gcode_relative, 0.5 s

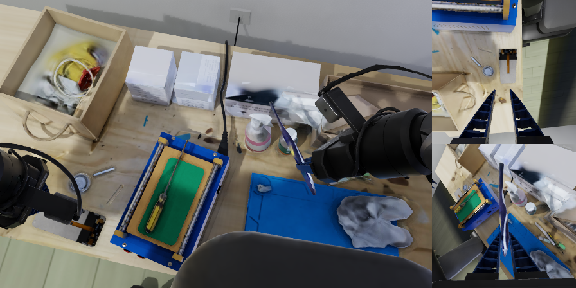R 330 -109 209, 4 49 -87, 67 -66 -35, 17. L 190 373 161, 0 0 -100, -99 14 0, 30. Camera 131 23 848, 31 5 -95, 17 -99 0

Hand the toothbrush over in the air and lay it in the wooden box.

T1 G91 G1 X11.4 Y89.1 Z44.3 A11.4 B26.8 C-23.7 S0.0
T2 G91 G1 X0.0 Y0.0 Z0.0 A0.0 B0.0 C0.0 S29.7
